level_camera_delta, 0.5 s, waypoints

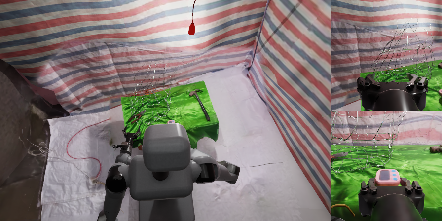R 26 1444 608, -26 41 87, 96 2 28, 63. L -267 1258 532, 9 27 96, 100 0 -9, 88. Camera 1480, -2 89 46, 100 2 0

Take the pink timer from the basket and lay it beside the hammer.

R555499525496496500459
